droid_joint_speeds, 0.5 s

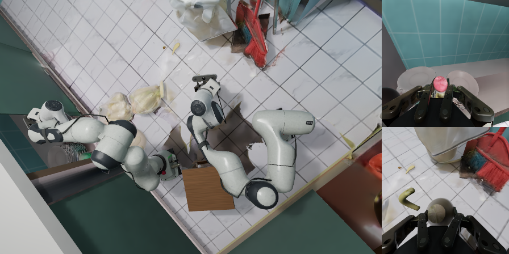R joints -24 -76 83 -155 65 125 25, 337 -133 185, 43 -17 -88, -34 -94 1, 64. L joints 122 -38 -75 -127 32 152 -87, 410 871 427, -11 89 -44, 99 15 5, 33. Camera 71 -240 1289, 6 27 -96, -35 -90 -27

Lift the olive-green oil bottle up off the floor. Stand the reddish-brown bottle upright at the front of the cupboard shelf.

[-0.01, 0.05, -0.01, 0.01, -0.04, 0.03, 0.02, 0.72, 0.02, -0.03, -0.04, -0.04, 0.02, 0.04, -0.06, 1.00]
